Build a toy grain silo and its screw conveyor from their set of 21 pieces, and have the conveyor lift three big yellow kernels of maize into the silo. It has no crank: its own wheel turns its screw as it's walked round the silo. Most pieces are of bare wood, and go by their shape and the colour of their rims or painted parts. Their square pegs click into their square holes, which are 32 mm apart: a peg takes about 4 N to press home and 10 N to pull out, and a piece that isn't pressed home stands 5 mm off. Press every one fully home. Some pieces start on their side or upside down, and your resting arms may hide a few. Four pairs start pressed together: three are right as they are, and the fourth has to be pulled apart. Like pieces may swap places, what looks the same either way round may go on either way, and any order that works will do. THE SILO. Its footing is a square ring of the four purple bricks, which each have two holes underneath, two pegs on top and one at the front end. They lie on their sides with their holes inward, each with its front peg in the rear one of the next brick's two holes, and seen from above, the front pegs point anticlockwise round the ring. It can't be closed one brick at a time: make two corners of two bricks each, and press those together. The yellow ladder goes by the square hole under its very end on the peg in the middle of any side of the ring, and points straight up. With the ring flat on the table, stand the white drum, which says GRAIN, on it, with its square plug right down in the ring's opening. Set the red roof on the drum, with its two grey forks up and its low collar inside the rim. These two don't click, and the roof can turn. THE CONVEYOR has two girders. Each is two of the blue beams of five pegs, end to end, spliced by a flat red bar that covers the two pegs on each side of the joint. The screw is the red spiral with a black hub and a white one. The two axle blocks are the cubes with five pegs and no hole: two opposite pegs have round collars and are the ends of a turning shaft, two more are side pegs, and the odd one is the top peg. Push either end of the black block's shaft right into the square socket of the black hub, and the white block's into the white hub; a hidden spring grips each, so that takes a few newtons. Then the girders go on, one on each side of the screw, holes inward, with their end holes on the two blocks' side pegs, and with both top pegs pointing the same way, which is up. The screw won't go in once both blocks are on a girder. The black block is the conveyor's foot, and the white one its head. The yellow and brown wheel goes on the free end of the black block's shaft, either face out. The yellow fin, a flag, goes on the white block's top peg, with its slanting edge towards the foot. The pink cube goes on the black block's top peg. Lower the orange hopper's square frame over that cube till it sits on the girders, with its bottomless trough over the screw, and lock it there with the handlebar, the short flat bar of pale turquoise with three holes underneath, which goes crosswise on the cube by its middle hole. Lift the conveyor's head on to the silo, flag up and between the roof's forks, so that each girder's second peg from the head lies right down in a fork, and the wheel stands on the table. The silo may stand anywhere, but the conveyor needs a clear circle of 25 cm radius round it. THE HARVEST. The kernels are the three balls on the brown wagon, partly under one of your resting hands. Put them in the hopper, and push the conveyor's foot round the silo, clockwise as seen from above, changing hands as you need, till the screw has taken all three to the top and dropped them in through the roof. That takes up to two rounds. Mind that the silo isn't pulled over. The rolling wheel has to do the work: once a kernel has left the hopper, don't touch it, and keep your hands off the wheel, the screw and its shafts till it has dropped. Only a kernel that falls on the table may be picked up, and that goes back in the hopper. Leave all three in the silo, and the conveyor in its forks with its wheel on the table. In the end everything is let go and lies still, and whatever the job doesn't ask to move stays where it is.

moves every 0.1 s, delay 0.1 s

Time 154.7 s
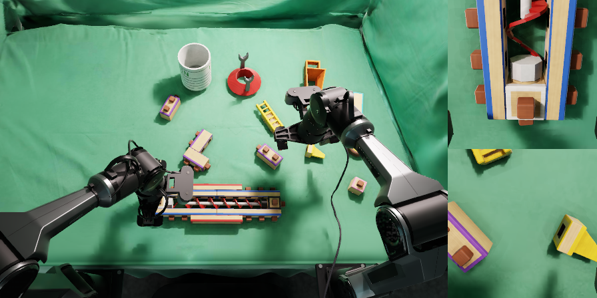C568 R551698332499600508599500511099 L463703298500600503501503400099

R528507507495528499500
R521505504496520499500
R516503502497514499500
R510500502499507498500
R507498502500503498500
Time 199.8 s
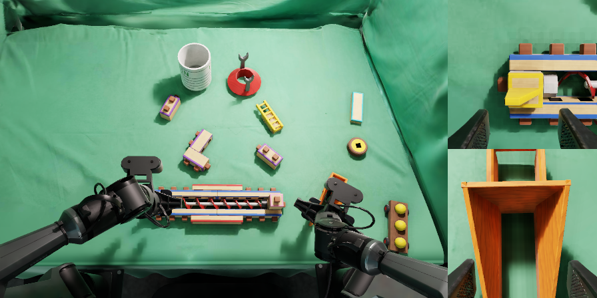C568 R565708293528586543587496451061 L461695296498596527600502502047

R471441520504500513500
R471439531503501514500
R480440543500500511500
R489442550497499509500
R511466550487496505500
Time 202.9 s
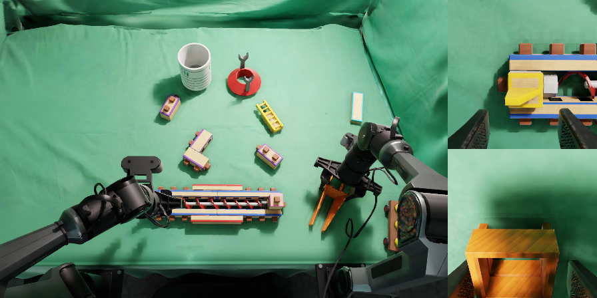C568 R573715304490597476590499456061 L461695296498596527600502502047

R499502504
R499502503
R499502503
R499501503
hold
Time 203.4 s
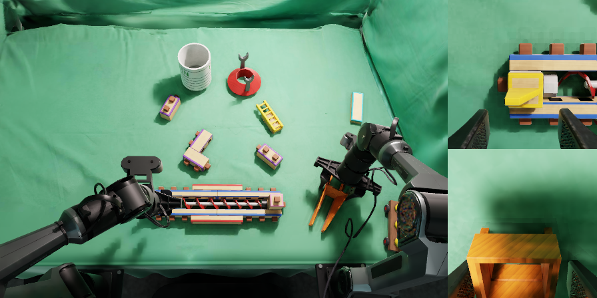C568 R573715305490597478590499456061 L461695296498596527600502502047

hold
hold
hold
R500500500500500499460
R500500500500500499460
R501500500500500499460
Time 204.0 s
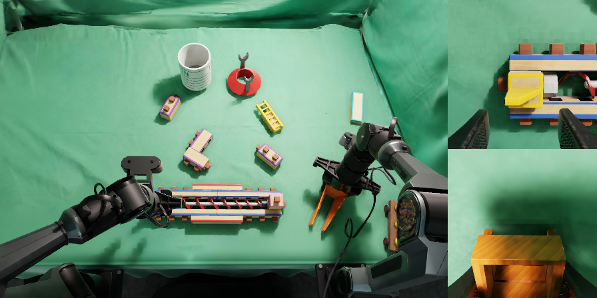C568 R572716305490597478590499457044 L461695296498596527600502502047

R501500500500500500460
R501500500500500500460
R501500500500500500460
R501485500
R500471500
R495453515508505499490
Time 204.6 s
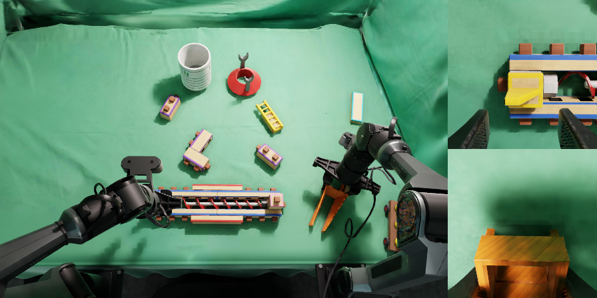C568 R572714305490597478590499457042 L461695296498596527600502502047

R490441529516509497490
R480437539521515498490
R473437543523518500490
R465438539522522505490
R459438535521524508490
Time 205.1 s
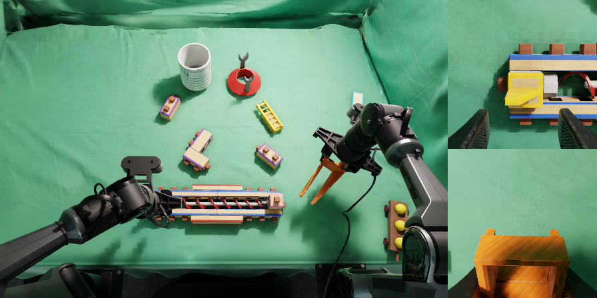C568 R565693319490599503582510443042 L461695296498596527600502502047

R449441525517527514490
R441445517514529518490
R438463498505531521490
R438480483497532522490
R448505465488531519490
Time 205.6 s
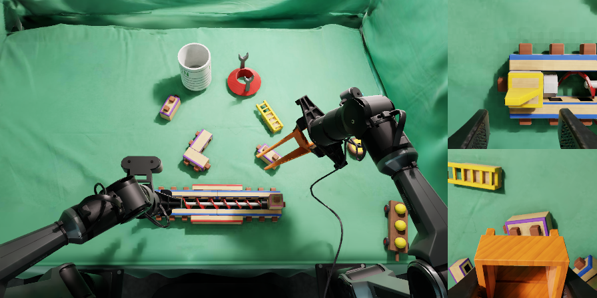C568 R539674324476594524546533418042 L461695296498596527600502502047

R457524453481530515490
R471538447477527509490
R481543446476524504490
R491541454480518500490
R497537462483514498490
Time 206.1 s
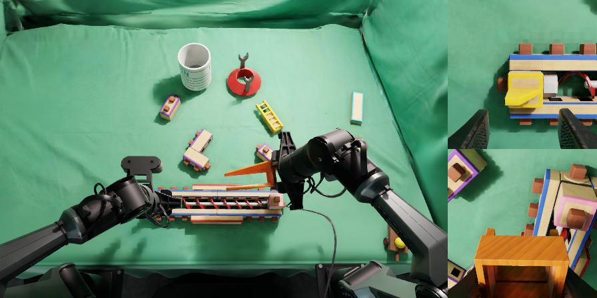C568 R527690302475597504510506401042 L461695296498596527600502502047

R499530479491508499490
R499525491496504500490
R498515499
R498506501
R498501500
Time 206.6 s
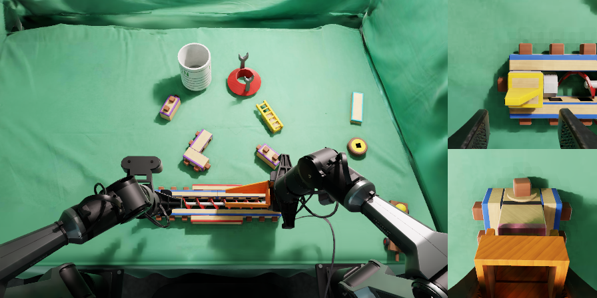C568 R528699297477597498503499400042 L461695296498596527600502502047

hold
hold
R499501499500499502490
R499501498501499504490
R499504499501499503490
R500505501
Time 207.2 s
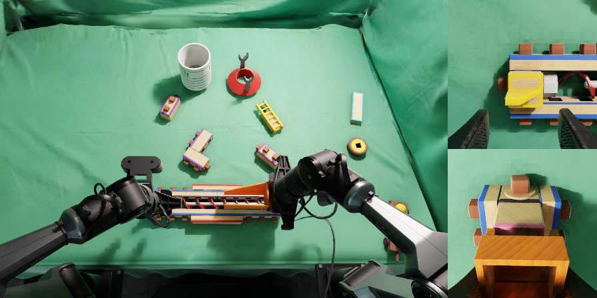C568 R527700296475597498504499400042 L461695296498596527600502502047

R500507501
R501511500
R501515500
R501517500
R501516500
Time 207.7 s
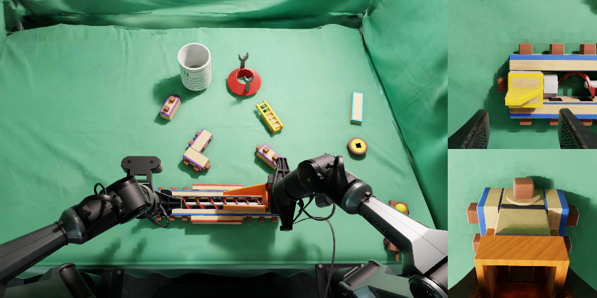C568 R527704297473596499505500400042 L461695296498596527600502502047

R501517500
R500515500
R500507500
R500501501
R500500500
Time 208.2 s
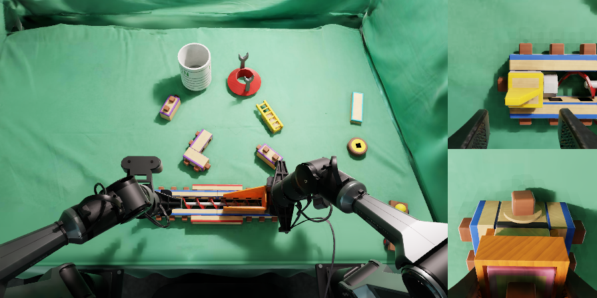C568 R527708297474596499504500400042 L461695296498596527600502502047

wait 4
R500500500500501500518
R500500500500501500518
R500500500500501500514
hold
hold
hold
R505486499
R509473499
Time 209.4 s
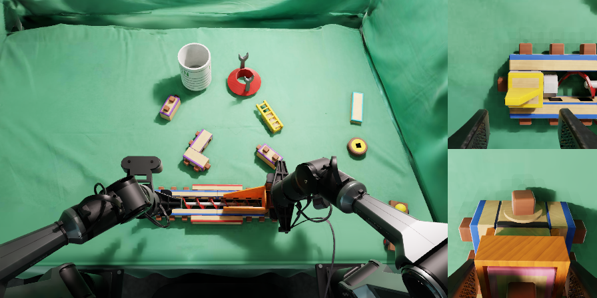C568 R527707297473596499503500400058 L461695296498596527600502502047

R515456508508495501500
R520445516515489501500
R526446527523481498500
R530450534528476494500
R536457539529473489500
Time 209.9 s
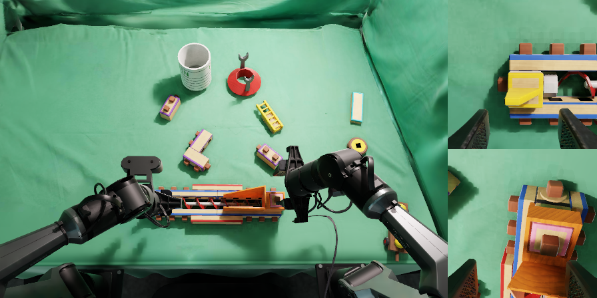C568 R532691303470595511514516402058 L461695296498596527600502502047

R540461541529472485500
R546469542525471481500
R550475542521471477500
R555486543515470474500
R559497543510469471500
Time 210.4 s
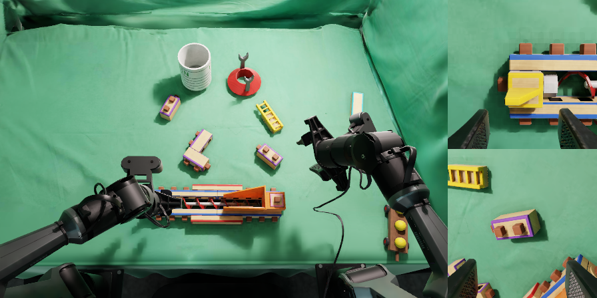C568 R549679321478592533553540425058 L461695296498596527600502502047

R563509543504469471500
R565516542500469472500
R565521543498471475500
R564523542496472478500
R562524543496474481500
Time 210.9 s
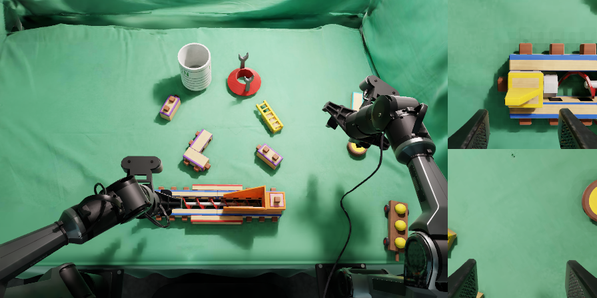C568 R573687338496595530588518456058 L461695296498596527600502502047

R561524543497476482500
R551525538498481486500
R541524533499486489500
R526520524501492493500
R515516517502495496500
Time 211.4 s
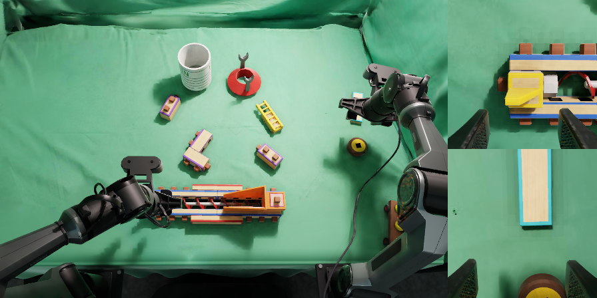C568 R593701353504597524598500481058 L461695296498596527600502502047

R509506511503497497500
R507499508503498497500
R506494506503499498500
R506494505503499498500
R506494504502499498500
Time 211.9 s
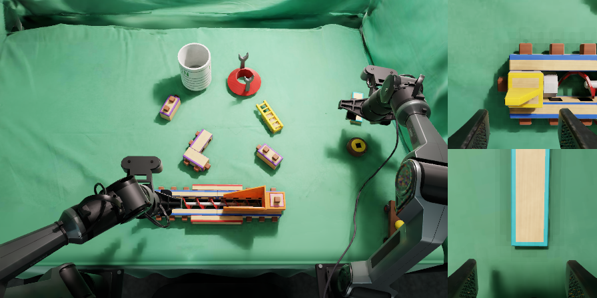C568 R594706355505597525599499483058 L461695296498596527600502502047

R506494504502499498500
R505495504
R504496503
R503497502
R501498501
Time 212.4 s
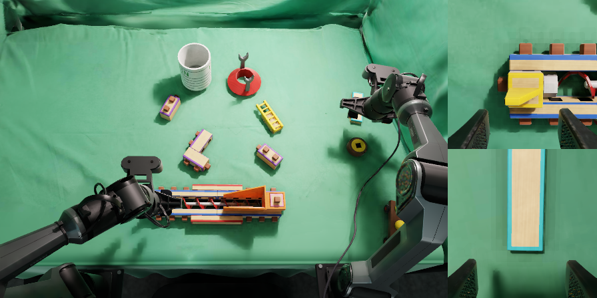C568 R595705356506596526599498484058 L461695296498596527600502502047

hold
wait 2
R502512504501500500492
R504525508501501500492
R504532508
R502534505
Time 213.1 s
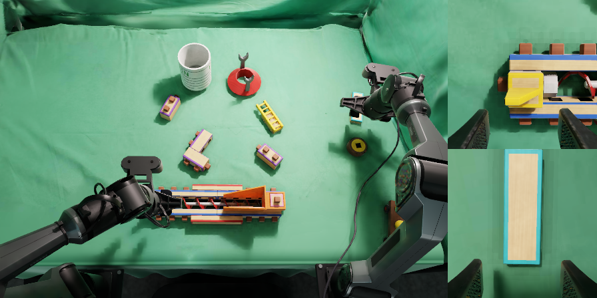C568 R597707359507596529599497484051 L461695296498596527600502502047

R500524500
R500514498
R499508496
R499506496
R499506496
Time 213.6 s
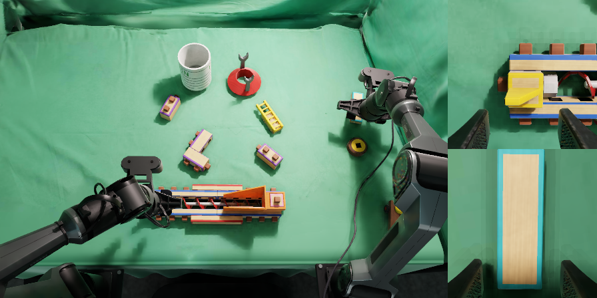C568 R597713361507596529599497484051 L461695296498596527600502502047

R499506495
R499506496
R499504497
R499502499
hold
hold
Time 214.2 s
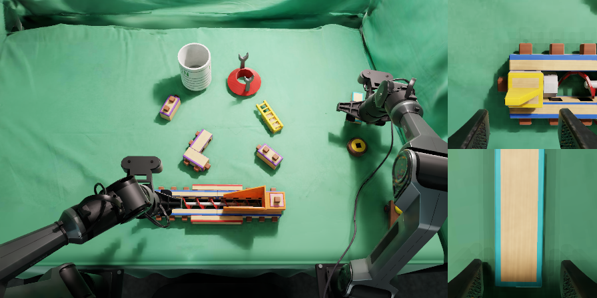C568 R597715359507596527599497484051 L461695296498596527600502502047

R499500499500500500460
R499500499500500500460
R500500500500500500465
R499500500500500500471
R499500500500500500471
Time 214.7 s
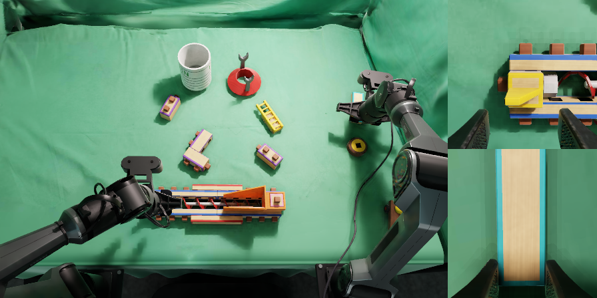C568 R597715359507596527599497484031 L461695296498596527600502502047

R500500500500500500471
R499485500
R499470499
R476461495499499501490
R455457493500497501490
R436463486499496501490
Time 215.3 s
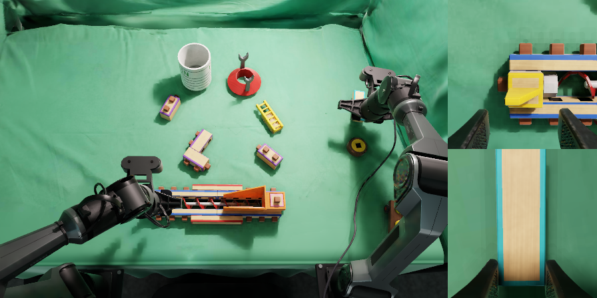C568 R594708358506596526599498484031 L461695296498596527600502502047

R428471480498495501490
R429478470497496500490
R431480464497496500490
R436480458497496499490
R439480454498497499490
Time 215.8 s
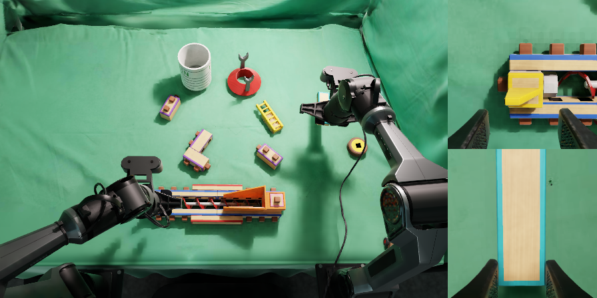C568 R565697347503597524600499491031 L461695296498596527600502502047

R444482449498497499490
R448483445498497498490
R454484439499497498490
R459485435500497498490
R468486430501497498490
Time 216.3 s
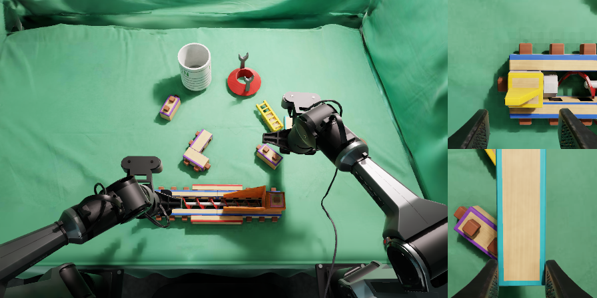C568 R541691324502597522600498497031 L461695296498596527600502502047

R474487428501497498490
R485490427502497498490
R492493427503498498490
R500508446503499498490
R504522467503500498490
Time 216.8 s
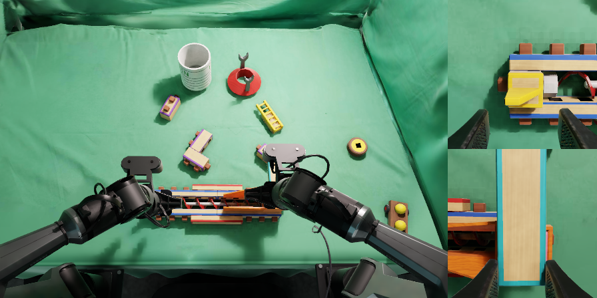C568 R532687293501597525600498503030 L461695296498596527600502502047

R505526487
R501523497
R499512502
R499505503
R500501503
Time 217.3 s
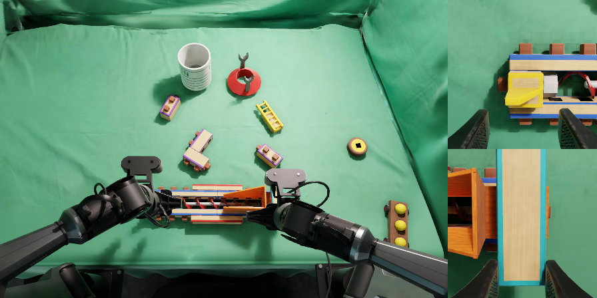C568 R534696287502596527600497502030 L461695296498596527600502502047

R500500502
hold
hold
hold
hold
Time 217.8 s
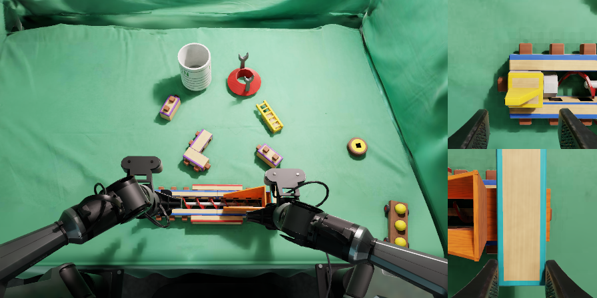C568 R534696287503596528600496503030 L461695296498596527600502502047

hold
hold
R500499498500501501490
R501499496501502501490
R501499497
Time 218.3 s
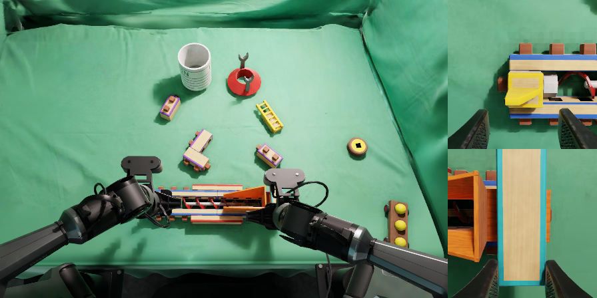C568 R534696287503596528600496503030 L461695296498596527600502502047

R502499498
R502498499
R502498499
R501498499
hold
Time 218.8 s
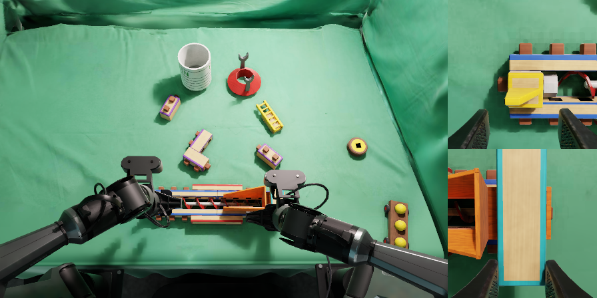C568 R533696287502596529600497501030 L461695296498596527600502502047

hold
hold
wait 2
R502503500
R503505499
R502508499
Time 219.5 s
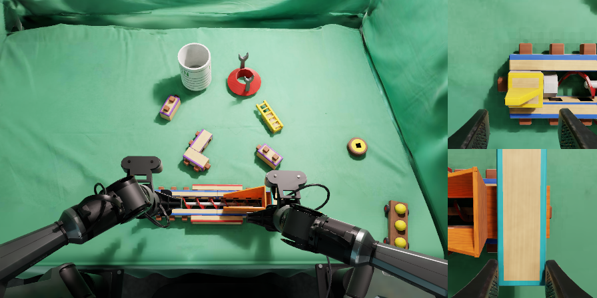C568 R534696286503596529600497501030 L461695296498596527600502502047

R500508500
R500507500
R501507499
R501505499
R501504499
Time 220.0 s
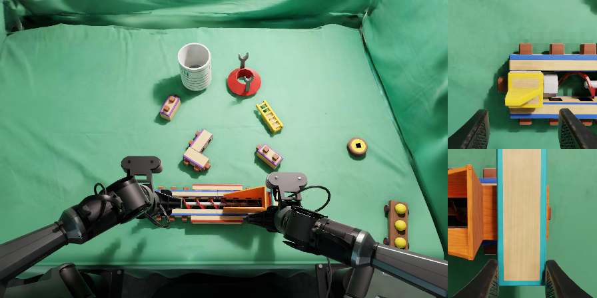C568 R534698287501595530600498502030 L461695296498596527600502502047

R501503499
R501503499
R501503499
R501503499
R500502499
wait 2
R500502500
R500503500
R503508497498501498490
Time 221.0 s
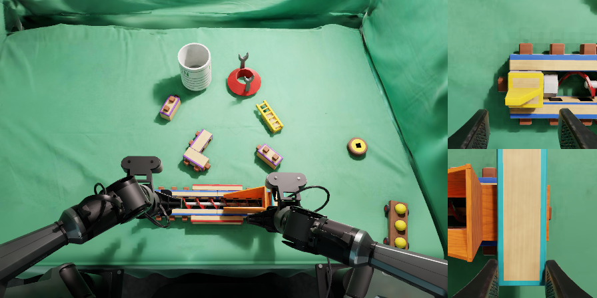C568 R534698287502596529600497502030 L461695296498596527600502502047

R506513494497502496490
R508513494496502496490
R509512495497501496490
R513513492495502494490
R519514488494503492490
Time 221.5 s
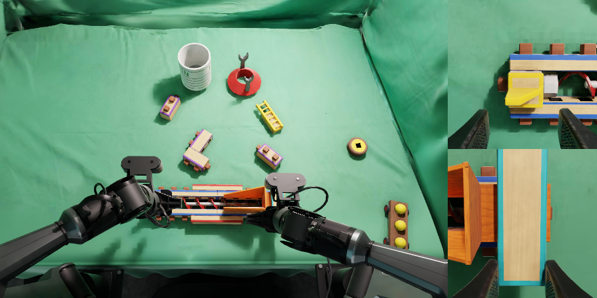C568 R534699287503596529600497501030 L461695296498596527600502502047

R514512488494502494490
R510511489495501496490
R506510492496500498490
R501508495497500500490
R499501499500500501490
R499494502502500502490
R500497501
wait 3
R501500500500500500518
R501500500500500500518
R501500500500500500515
R499498501
R498497501
R498497501
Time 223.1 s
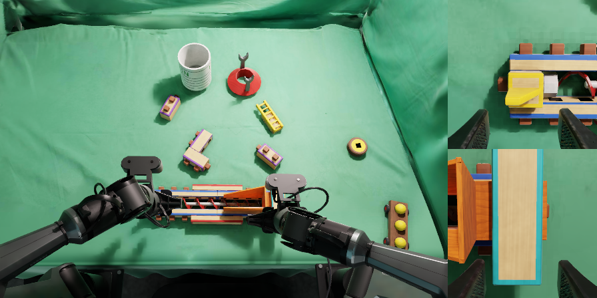C568 R535700286503596528600496501048 L461695296498596527600502502047

R498498501
R498484497
R497470494
R499466492
R500470490
R501482492
R501491495
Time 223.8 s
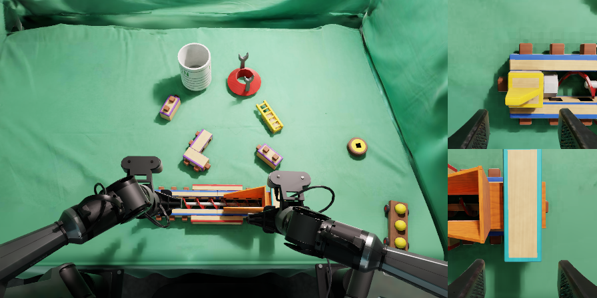C568 R534690285502596530600498500048 L461695296498596527600502502047

R500496497
R499497498
R499497499
R499497499
R499498499
hold
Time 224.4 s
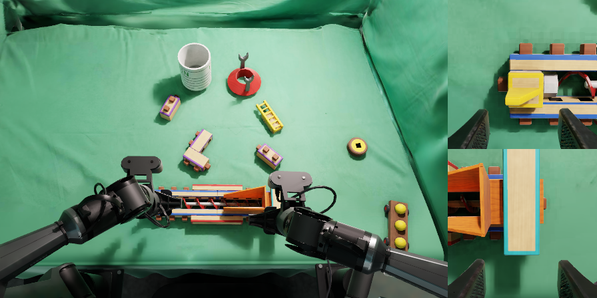C568 R534689284502596529600497500048 L461695296498596527600502502047

hold
hold
hold
L509493508501503498540
L517486516503506496540
L529478529505512495530
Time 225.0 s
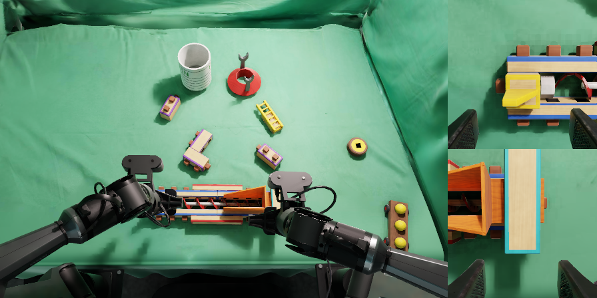C568 R534689284502596529600497500048 L462693297499596528600501500072

L536476538505516495511
L541483547505522497500
L542491553504527499500
L535513551501530503500
L527531546498531506500
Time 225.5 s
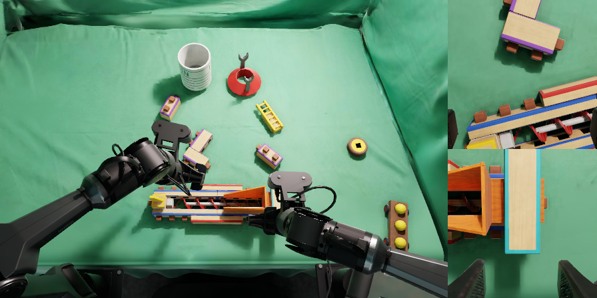C568 R534689284502596529600497501048 L477686314511594531596498472092

L517541533497524507500
L511543523497517505500
L507533515498508502500
L506524511500504500500
L504513508
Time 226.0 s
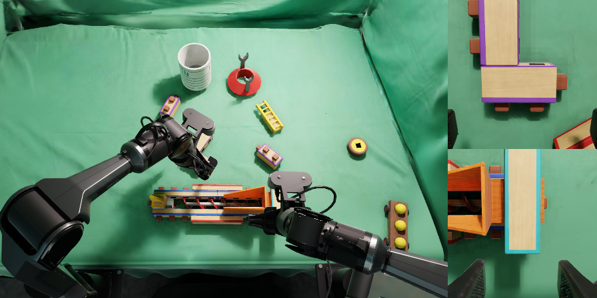C568 R534689284502596529600497501048 L482701325510597522585503447092

L503506506
L501503504
L500503504
L500503503
L500503503
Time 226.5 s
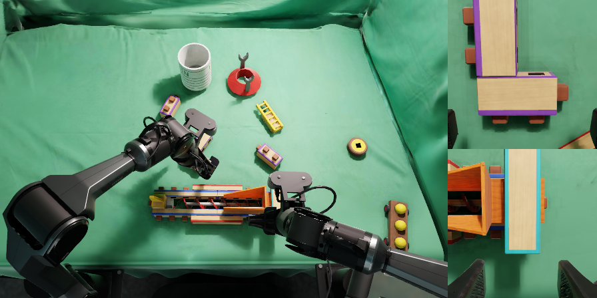C568 R534689284502596529600497501048 L483703326512597523585503447092

L500502501
hold
hold
hold
L502514502
L505527505
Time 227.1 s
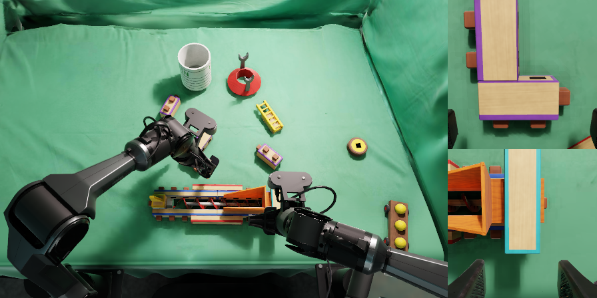C568 R534689284502596529600497501048 L484704327512596523585502447092

L505531505
L504529505
L502517504
L500507503
L499501501
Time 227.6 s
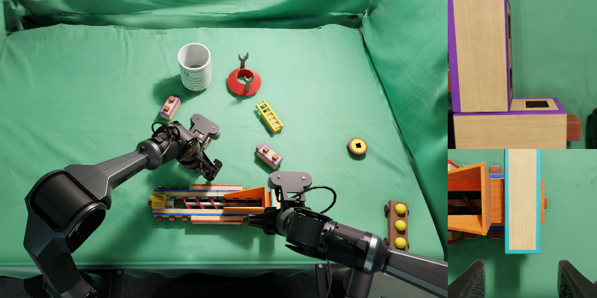C568 R534689284502596529600497501048 L486714328512597523584502446092

hold
hold
L499500500500499499460
L499500500500499499460
L499500500500499500460
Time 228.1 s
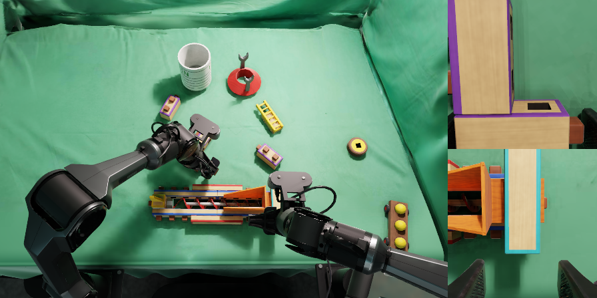C568 R534689284502596529600497501048 L485714329512597523584502447075

L499500500500500500460
L500500500500500500460
L500500499500500500460
L500484499500499500490
L500468499
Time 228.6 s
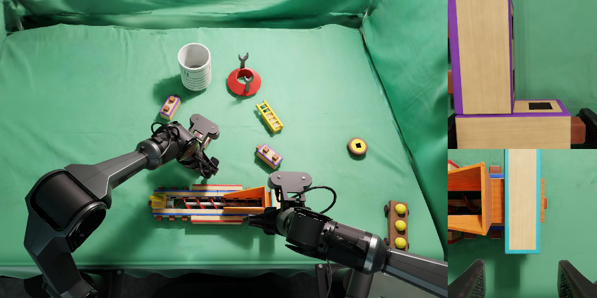C568 R534689284502596529600497501048 L485714329512597523585502447075

L503468498499485500490
L508474497498472500490
L512487496499463500490
L512495496500460500490
L510510498501468500490
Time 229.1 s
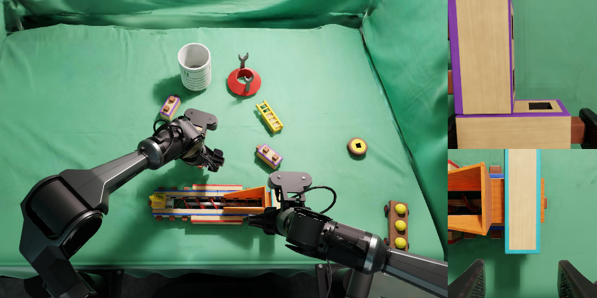C568 R534689284502596529600497501048 L486707328505597524597501475075

L508521499501476501490
L506523500501488501490
L505521500501495500490
L505512500
L504505500
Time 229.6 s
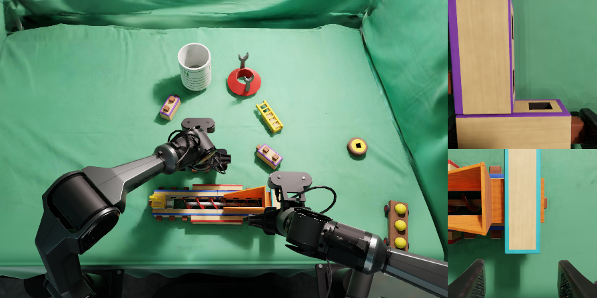C568 R534689284502596529600497501048 L487714328497597525600502503075

L504502499
L503502499
L503502499
L503502499
L503502499
L503502499
